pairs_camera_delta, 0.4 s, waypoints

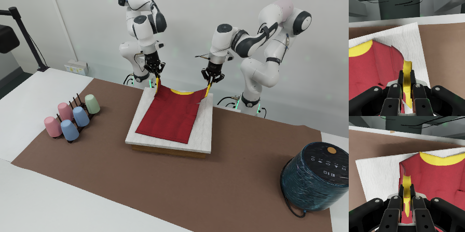R -99 -241 1342, 21 71 67, 95 2 -31, 12. L 206 -185 1287, -8 65 76, 92 34 -19, 12. Camera 1047, 0 -69 -73

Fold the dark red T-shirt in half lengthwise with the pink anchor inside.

R: position x=-35 y=-53 z=-92 rotation rx=+3.8 ry=+9.4 rz=-16.5 grip=-11 | L: position x=+6 y=-40 z=-102 rotation rx=+10.8 ry=-9.3 rz=+8.1 grip=-11
